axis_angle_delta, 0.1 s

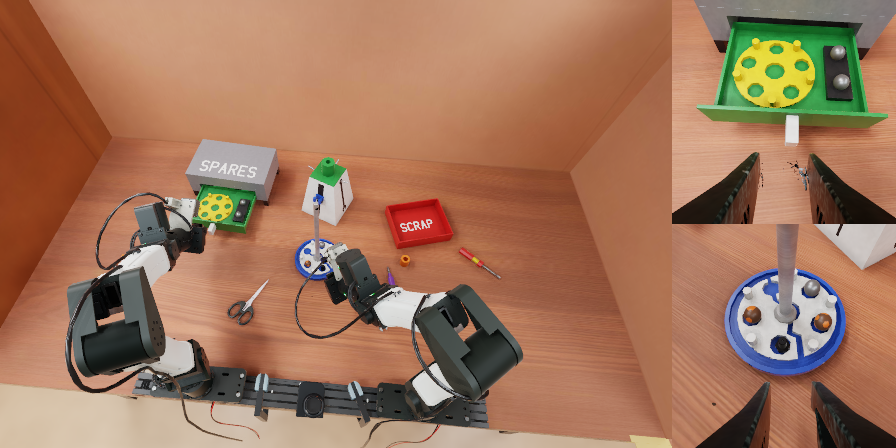R 282 -29 62, 58 42 -70, 58 -81 0, 27. L 352 336 106, 73 -5 -68, -5 -100 2, 30. Camera -132 -47 920, 55 3 -83, 9 -100 2

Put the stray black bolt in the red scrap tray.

right position: 0.9 0.7 0.7; rotation: 0.61 -0.79 -0.02 1.3; gripper: 2.6
left position: 0.7 0.1 1.0; rotation: 0.45 -0.89 0.02 1.4; gripper: 3.0
